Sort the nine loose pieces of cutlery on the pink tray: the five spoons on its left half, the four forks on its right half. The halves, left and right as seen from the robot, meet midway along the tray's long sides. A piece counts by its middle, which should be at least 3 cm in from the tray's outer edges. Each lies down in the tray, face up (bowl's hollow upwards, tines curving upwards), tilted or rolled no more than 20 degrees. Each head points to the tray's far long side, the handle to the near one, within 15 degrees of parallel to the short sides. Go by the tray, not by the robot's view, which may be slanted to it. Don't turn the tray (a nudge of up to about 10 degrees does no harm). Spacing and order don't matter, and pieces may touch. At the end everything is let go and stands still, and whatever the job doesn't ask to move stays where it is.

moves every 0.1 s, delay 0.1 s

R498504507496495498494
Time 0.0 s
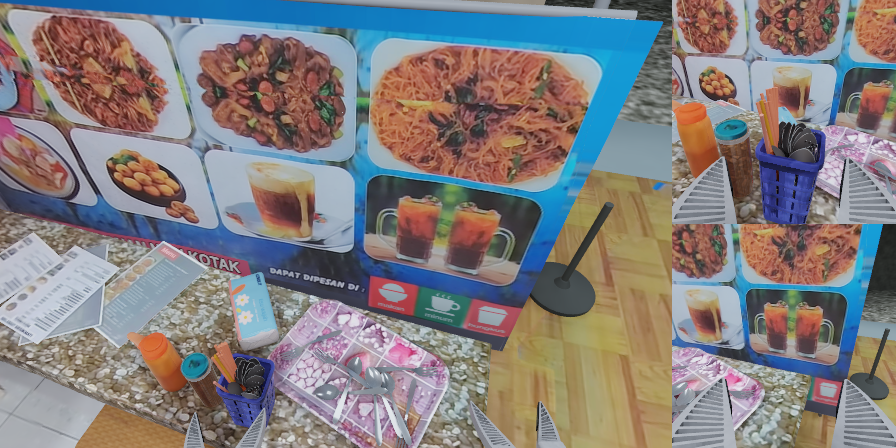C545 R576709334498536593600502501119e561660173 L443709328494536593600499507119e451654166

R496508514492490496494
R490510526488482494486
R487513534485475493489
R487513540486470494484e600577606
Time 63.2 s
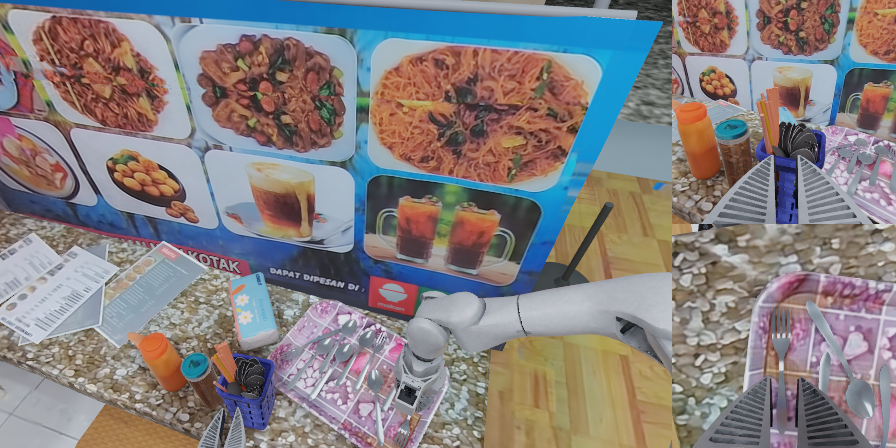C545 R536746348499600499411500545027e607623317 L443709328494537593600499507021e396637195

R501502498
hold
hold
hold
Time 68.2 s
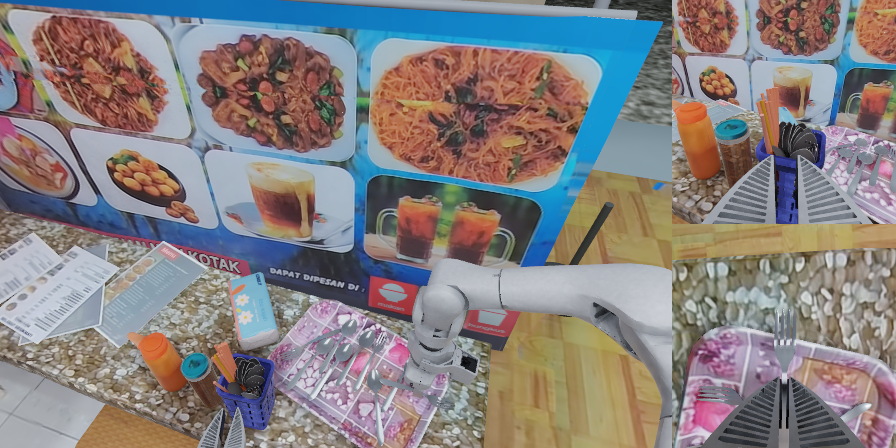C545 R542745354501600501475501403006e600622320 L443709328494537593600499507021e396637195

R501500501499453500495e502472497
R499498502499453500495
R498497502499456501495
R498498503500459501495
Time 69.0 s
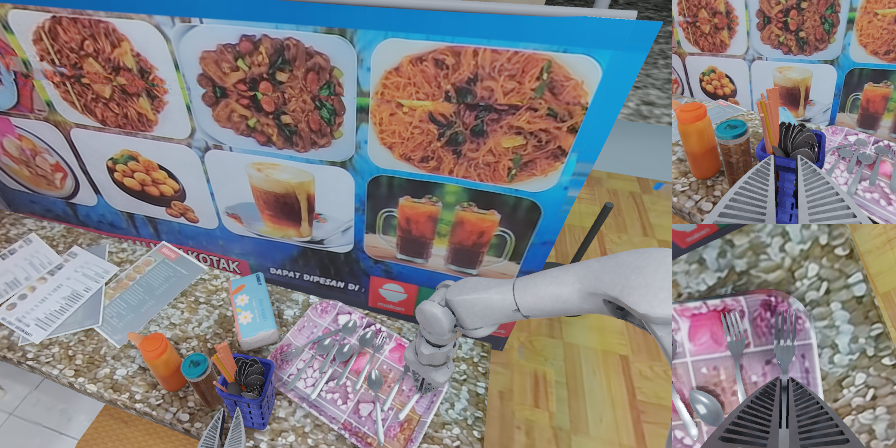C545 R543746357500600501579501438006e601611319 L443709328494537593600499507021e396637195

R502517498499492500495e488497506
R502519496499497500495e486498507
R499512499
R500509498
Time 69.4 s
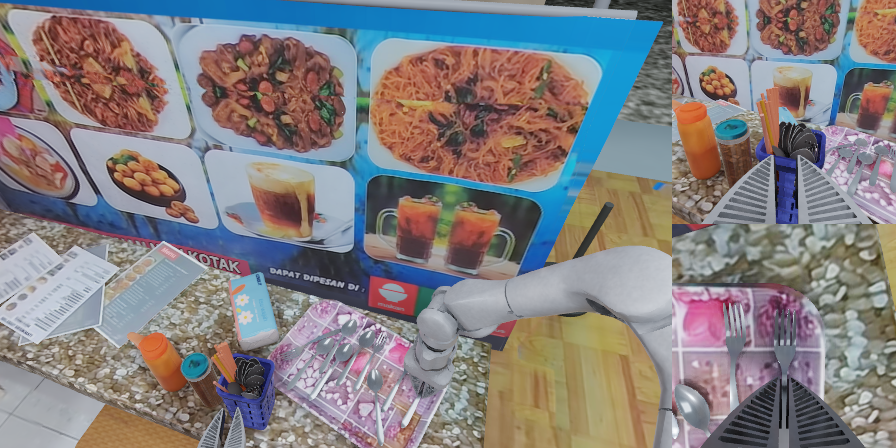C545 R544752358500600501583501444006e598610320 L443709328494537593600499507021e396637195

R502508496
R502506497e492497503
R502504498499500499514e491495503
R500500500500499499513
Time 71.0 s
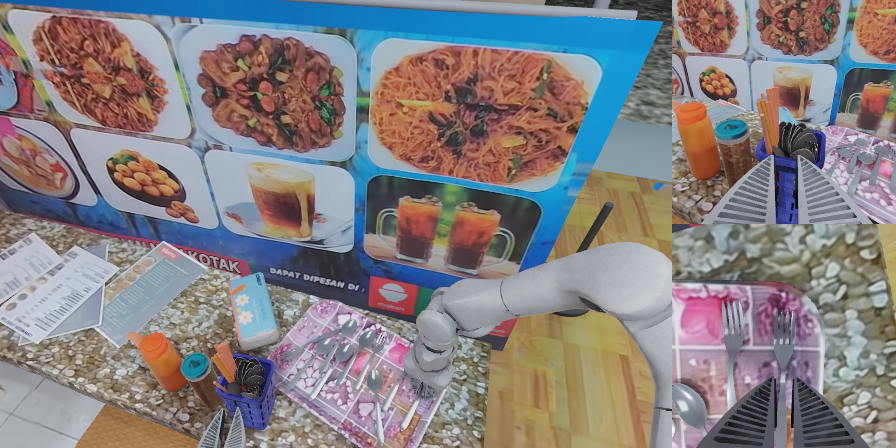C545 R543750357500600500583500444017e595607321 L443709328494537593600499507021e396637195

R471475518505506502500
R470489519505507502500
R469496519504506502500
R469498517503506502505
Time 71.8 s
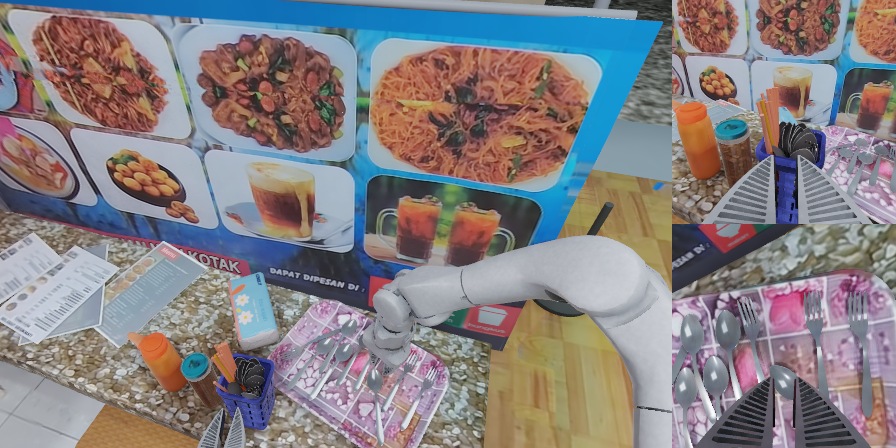C545 R518741369494599511573512432021e584608324 L443709328494537593600499507021e396637195

R469500516503506503500
R469502515503506503500
R468504515503507503500
R468506515503507503500
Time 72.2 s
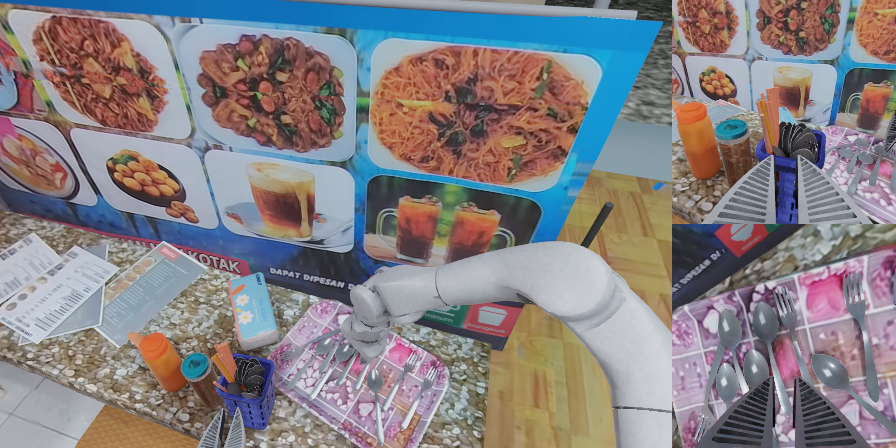C545 R505741376490598517566519427021e576613326 L443709328494537593600499507021e396637195

R468507515503506503500
R468507515503506503500
R467507514503506503500
R469507513503506503500
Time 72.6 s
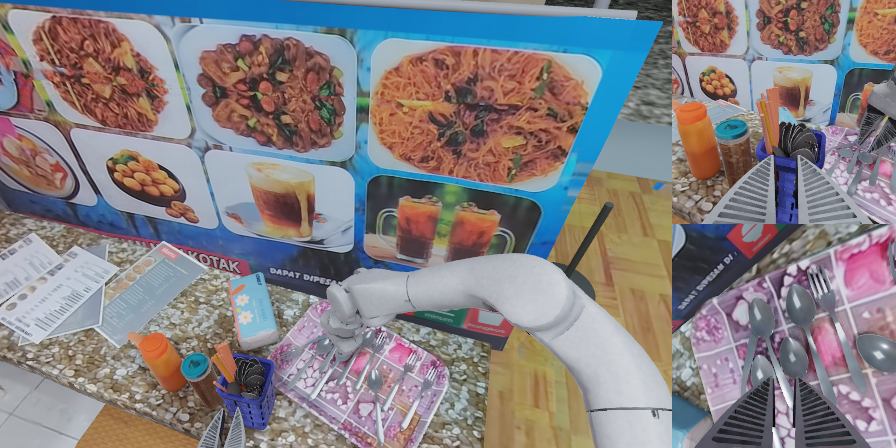C545 R490743383487596523558526423021e566621327 L443709328494537593600499507021e396637195

R472506511502506503500
R477505509502505503500
R482505507502503502500
R486504505501503501500
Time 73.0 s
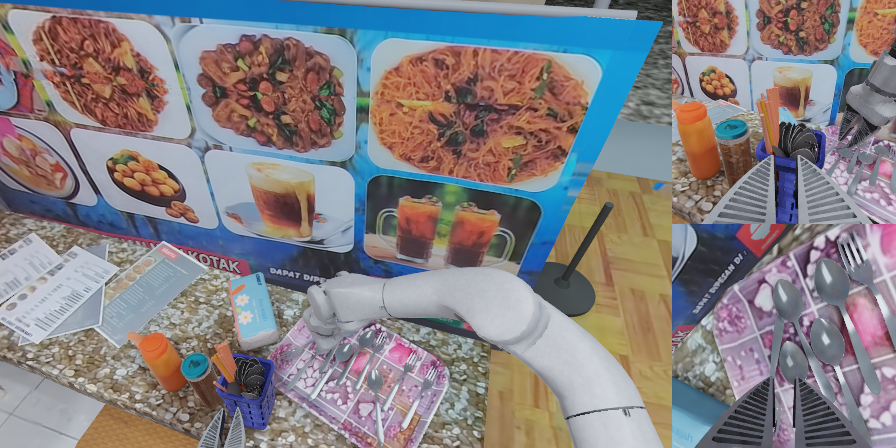C545 R480745388485595527552531421021e559627326 L443709328494537593600499507021e396637195

R488502504500503502500
R490502502
R492502501500502501500
R491502500
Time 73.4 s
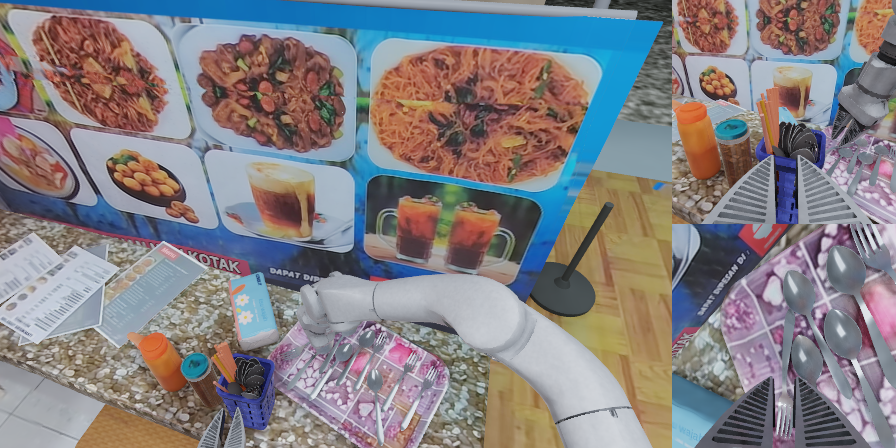C545 R477745390484594529550533420021e556630325 L443709328494537593600499507021e396637195

R493502501
R494501501500502501500
R494501501
R495501501
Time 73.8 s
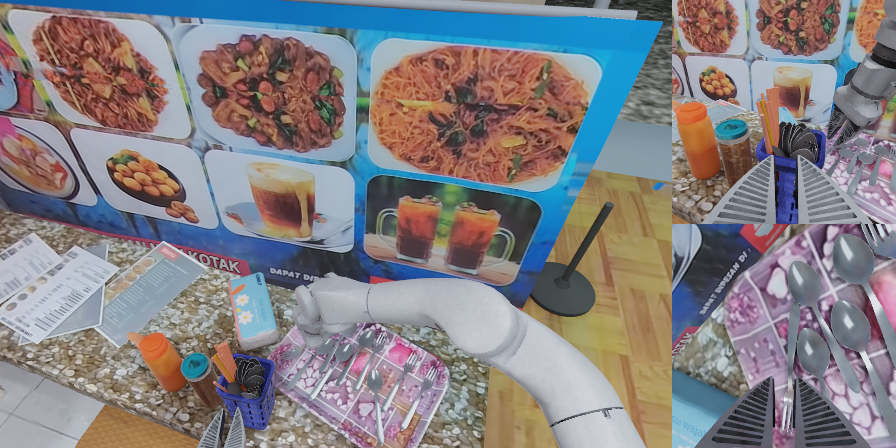C545 R474746390484594529548534419021e553632325 L443709328494537593600499507021e396637195

R496501500
R497501498e502506500
R498500498e503505500
R503502499
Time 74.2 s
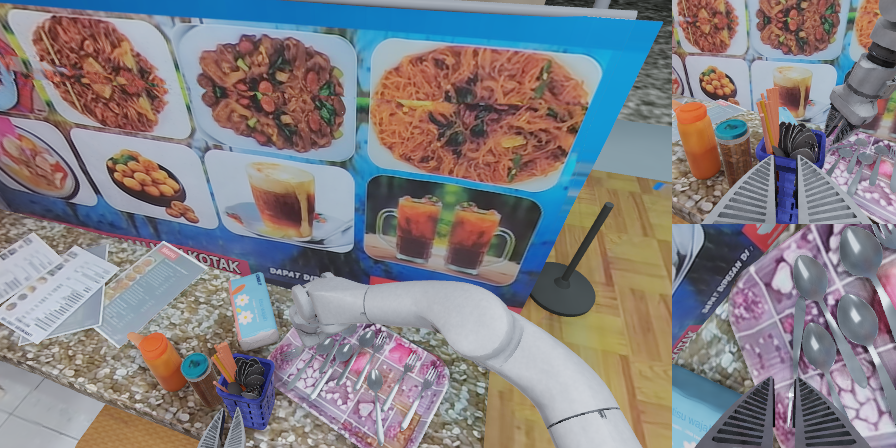C545 R472746391483594529548534419021e552634324 L443709328494537593600499507021e396637195

R502501500
hold
hold
hold
hold
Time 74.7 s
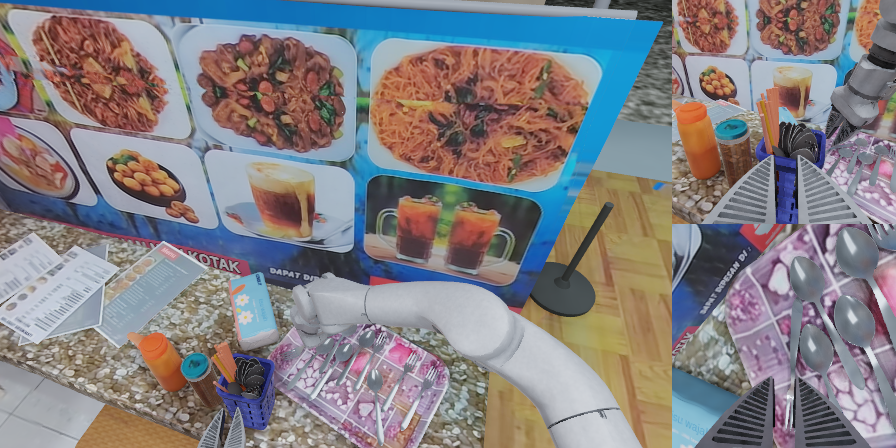C545 R473746390483594529548533419021e553634324 L443709328494537593600499507021e396637195

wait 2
R501505501501500501500
R502510502
R502512501
R501512501
R498511499
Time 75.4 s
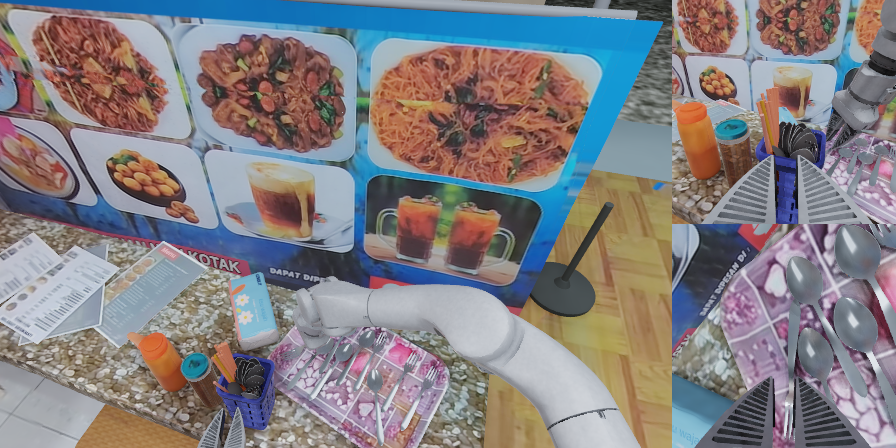C545 R474750391483594530547534418021e553637324 L443709328494537593600499507021e396637195

R498510498
R498508499
R498507499
R498506499
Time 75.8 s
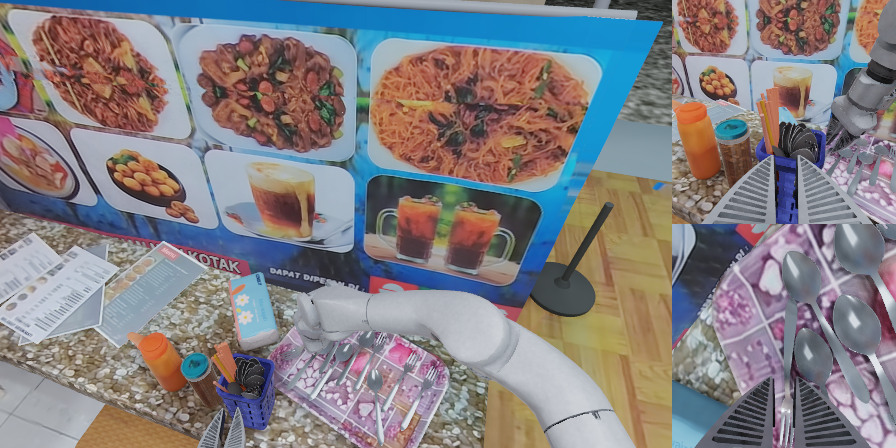C545 R474753391483594530546534418021e553639323 L443709328494537593600499507021e396637195

R499505499e500509498
R499503500e500508498
R501504498
R500502499500500500479
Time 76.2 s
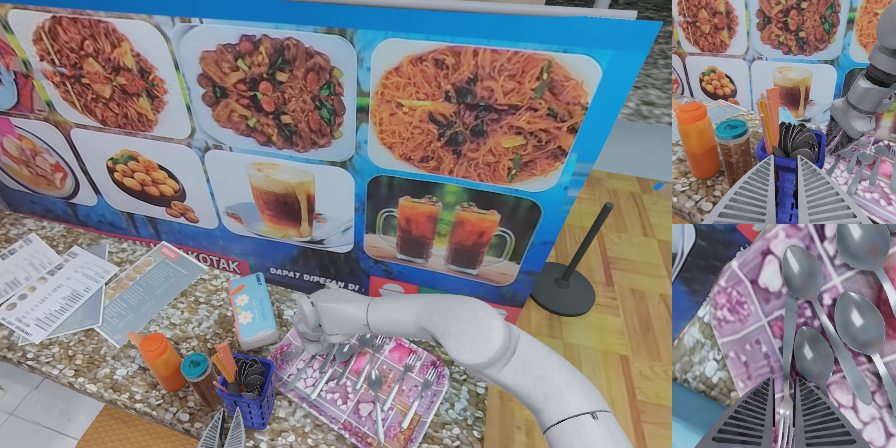C545 R473754391482594530547535419021e553641323 L443709328494537593600499507021e396637195

R500501500500500500479
R500500500500500500495
R500500500500500500495
R500500500500500500495
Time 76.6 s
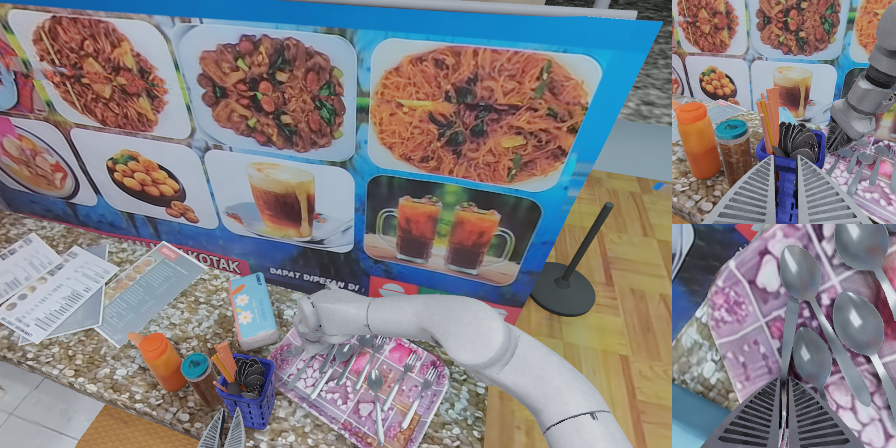C545 R473754391483594530547534419006e553642323 L443709328494537593600499507021e396637195

R498499502
R496499504
R492498505
R489497505
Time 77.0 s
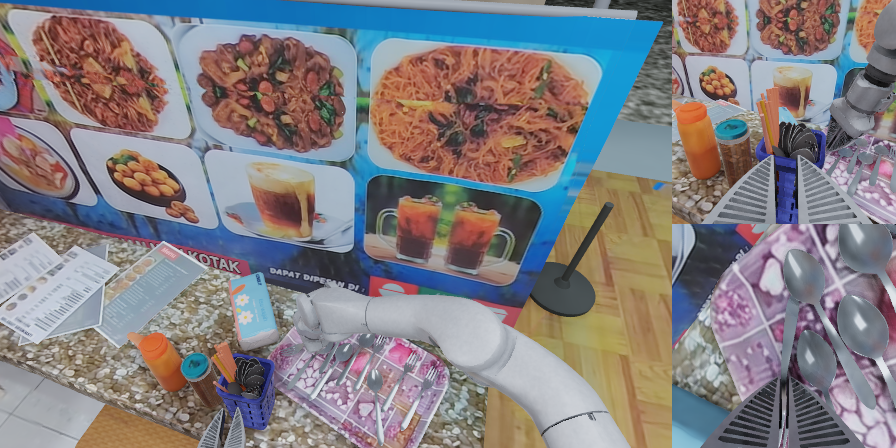C545 R473754393483594530546534418006e552642322 L443709328494537593600499507021e396637195

R490494505
R491492504
R495480501
R497469500
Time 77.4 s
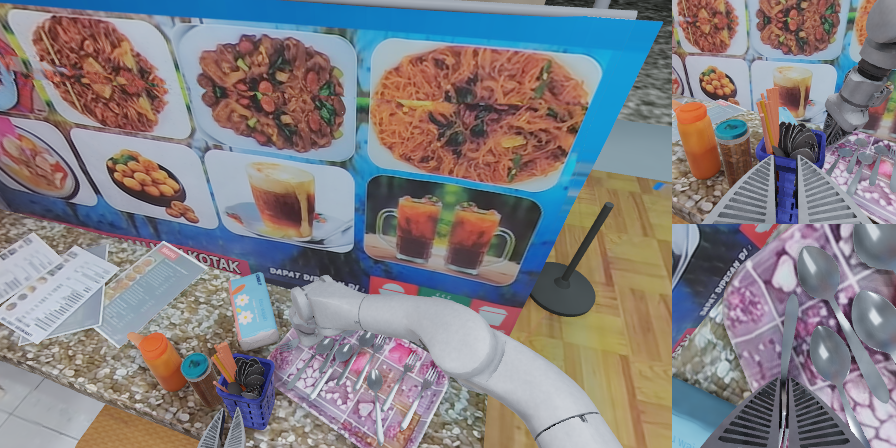C545 R470750394483594529547534419006e549642322 L443709328494537593600499507021e396637195

R500477503e505490504
R501490504e502500501
R503501499
R502502499
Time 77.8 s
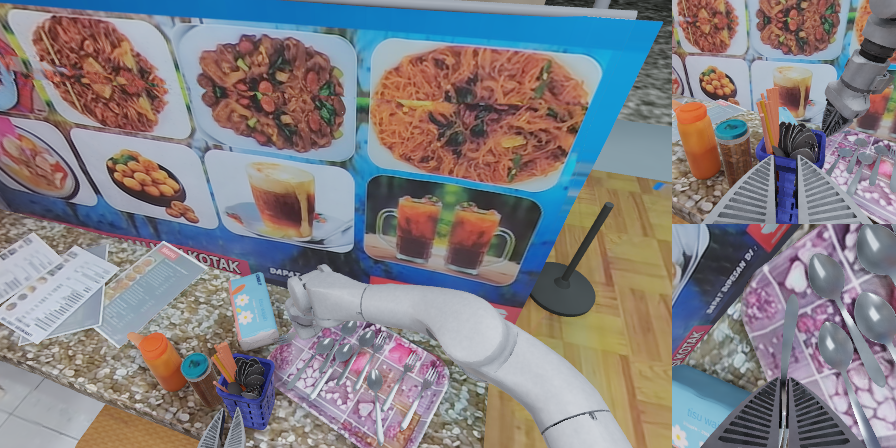C545 R469744395482594530547535419006e550639323 L443709328494537593600499507021e396637195

hold
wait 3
R517500488495516501495
R533499477489532503495
R543499474488538503495
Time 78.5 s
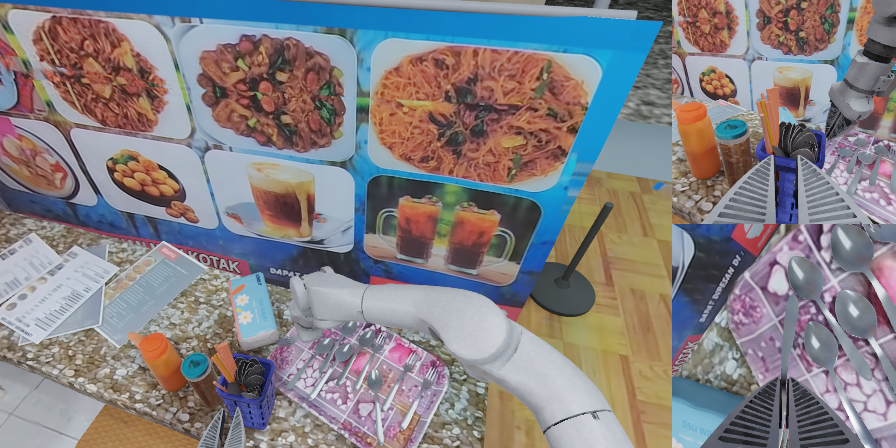C545 R473744391485595527533530411006e551639323 L443709328494537593600499507021e396637195

R546501474489538502495
R547503471489539500495
R547504471489539499495
R547505469490539497495
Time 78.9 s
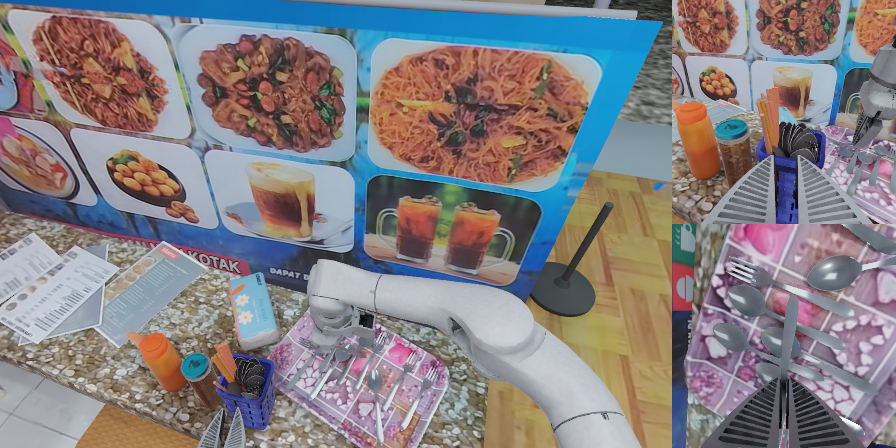C545 R491742380495598516472514405006e555642324 L443709328494537593600499507021e396637195

R549507467491539496495e512498502
R548499474493545495495
R556494475493553494495e534492506
R561494476492561492495e539488507
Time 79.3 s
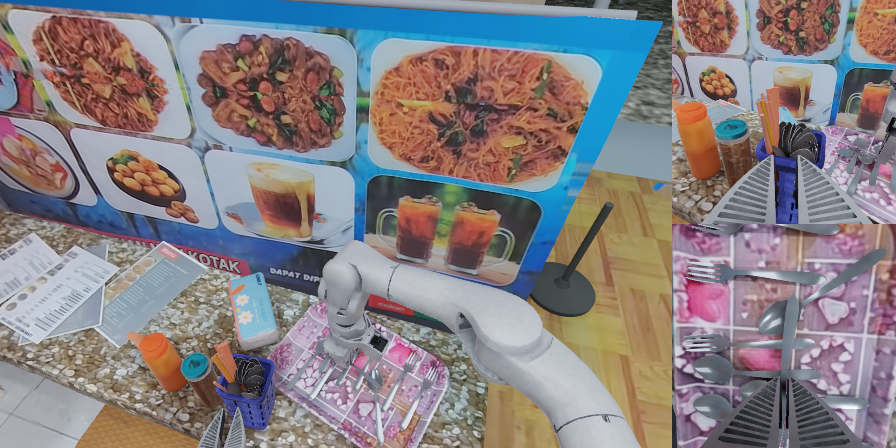C545 R502746371501600509443508418006e558644324 L443709328494537593600499507021e396637195

R566492480492569490495e542484506
R574490482492577486495e543482506
R583490482491582483495e542481504
R588491479491584479495e539481503
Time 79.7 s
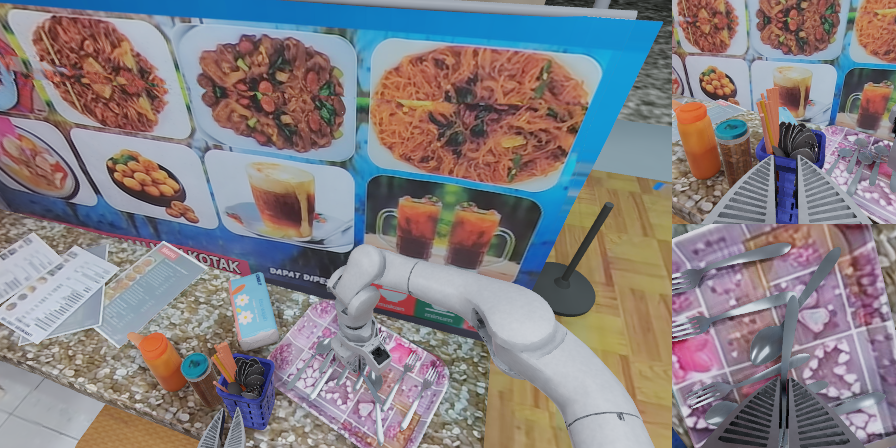C545 R507747370504600505417506444006e564642325 L443709328494537593600499507021e396637195

R590493475491584477495e533480503
R585494473493579477495e524475503
R572494477496569478495e512472503
R548499488500548483495e501481502
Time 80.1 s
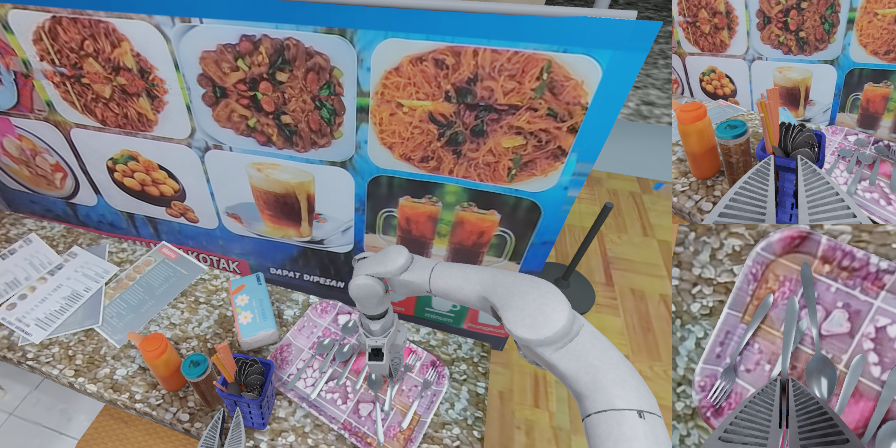C545 R530747364522597487406524522006e572637326 L443709328494537593600499507021e396637195

R523504500503525490495
R505510502502509497495
R501514500
R500514498e490501500
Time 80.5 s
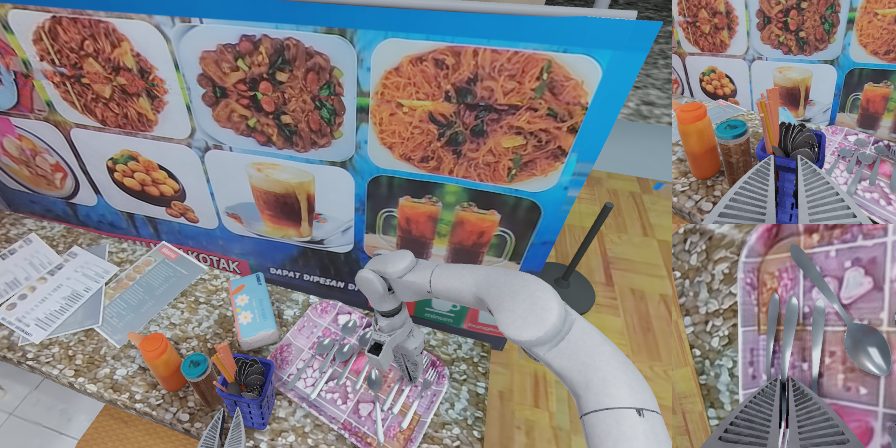C545 R540750363528594481422534553006e572634326 L443709328494537593600499507021e396637195

R500511498e489497501
R496502503
R497500502
R499500501500500500514
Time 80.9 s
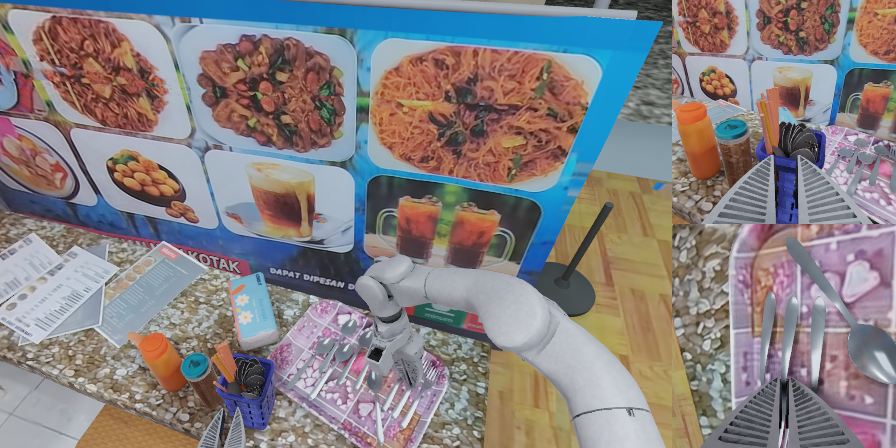C545 R540753363528594481422534553006e570634326 L443709328494537593600499507021e396637195

R499500500500500500513e492492501
R499500498499500500511e493492501
R496496503
R497497502
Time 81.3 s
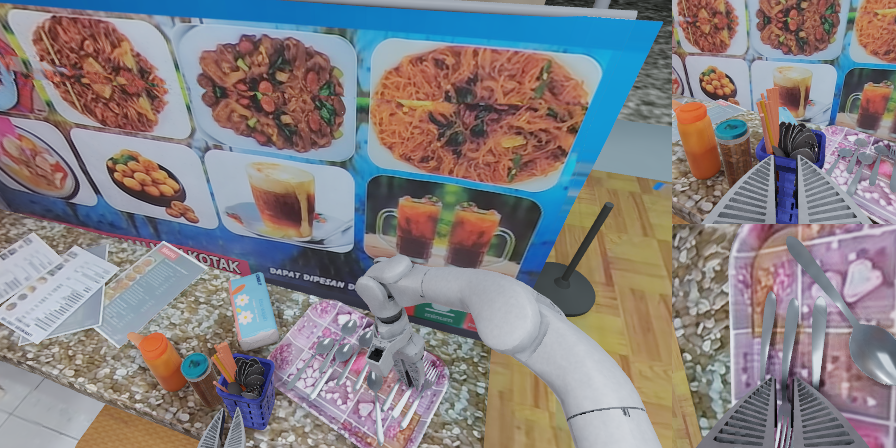C545 R539753363528594480422534553017e568633326 L443709328494537593600499507021e396637195

hold
hold
hold
hold
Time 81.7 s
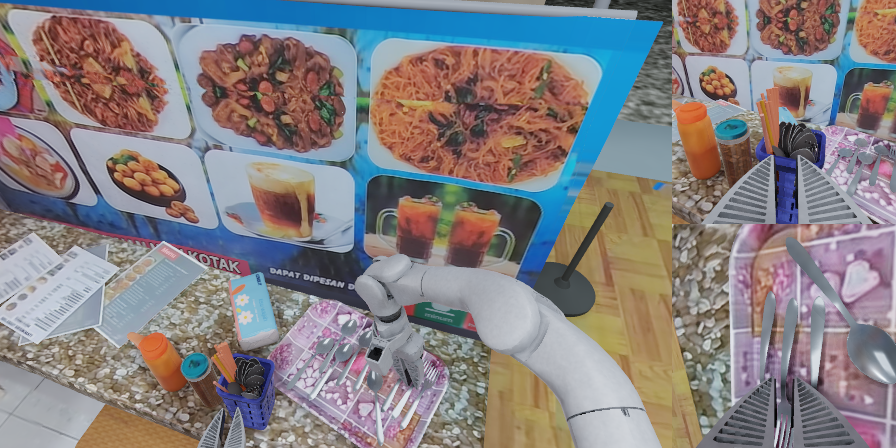C545 R540753363528594480422535552017e568633326 L443709328494537593600499507021e396637195

hold
hold
hold
R500493500
R500486500
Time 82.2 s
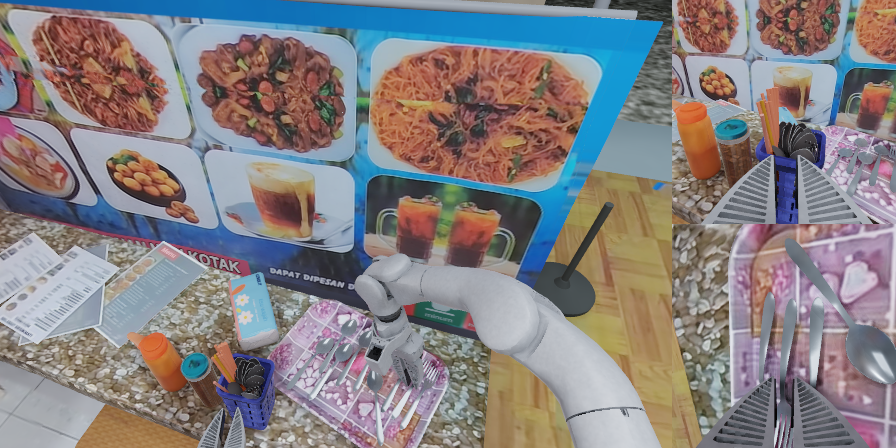C545 R540753363528594480422534552017e569632327 L443709328494537593600499507021e396637195

R492475497501494508500
R483466495502488516500
R474473494505481524500e541446492
R468487492507476530500e546461488
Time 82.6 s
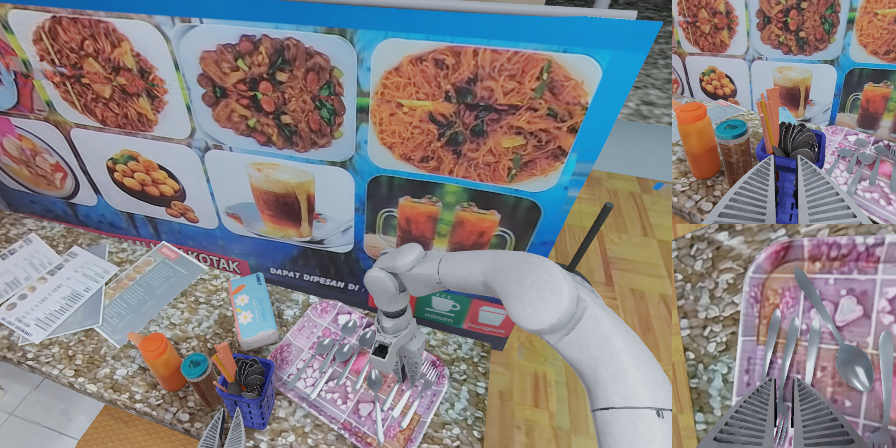C545 R534745361514598484412520542017e577620326 L443709328494537593600499507021e396637195

R467498486509474530500
R466505484511475530500
R472507486509480523500
R480506488507486516500
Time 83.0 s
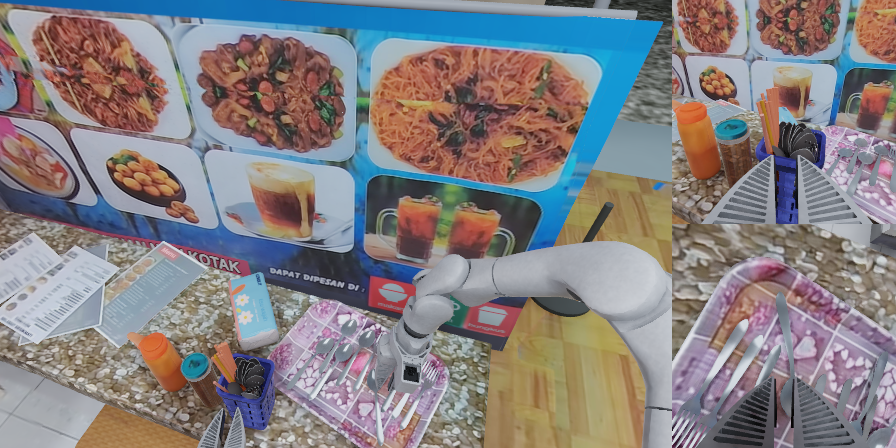C545 R519745356473596497404473503017e595611322 L443709328494537593600499507021e396637195

R490504493504494508500e517510494
R498503497e510508497
hold
hold
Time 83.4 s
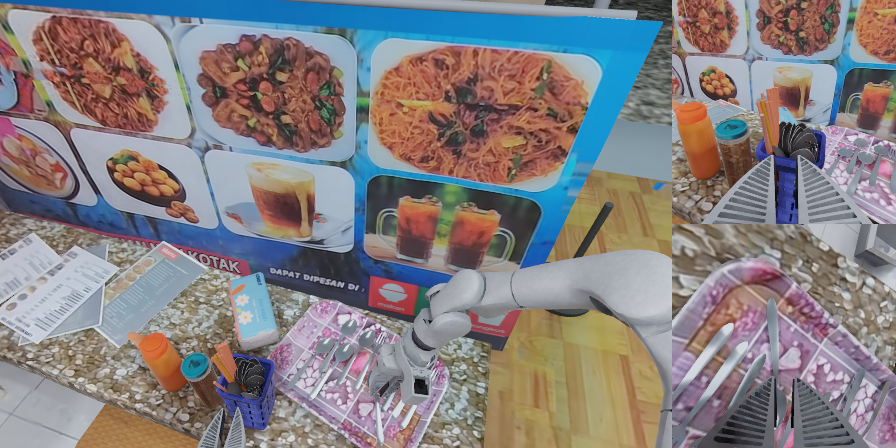C545 R517746354466594498406466497017e600613320 L443709328494537593600499507021e396637195

hold
hold
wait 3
R500505499
R500511497
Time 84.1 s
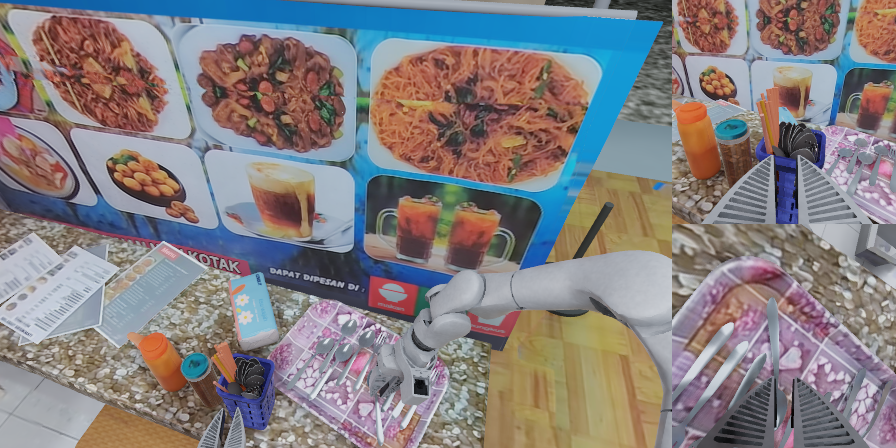C545 R517747354466594498406466497017e600614320 L443709328494537593600499507021e396637195

R499512497
R499511498
R500510500
R501510500
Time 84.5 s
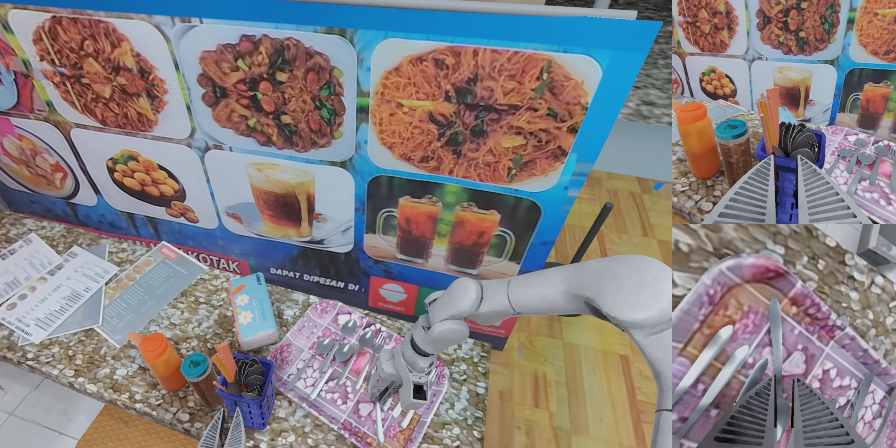C545 R516750354466594498406466497017e600617320 L443709328494537593600499507021e396637195

R501509500
R501508500
R502507499
R501505500
